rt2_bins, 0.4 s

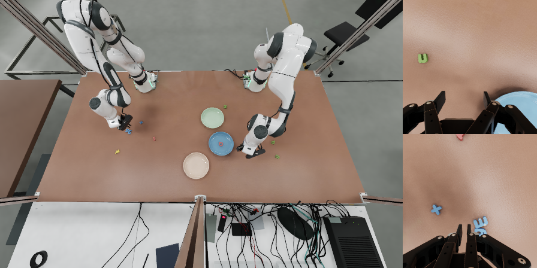R 437 -577 70, -2 2 -100, 90 -43 -2, 14. L 625 338 77, 1 5 -100, 35 -94 -4, 75. Camera 854 30 1051, -33 -1 -94, 0 100 -1

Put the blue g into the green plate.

0 135 106 112 127 126 119 42 129 129 128 129 127 129 42
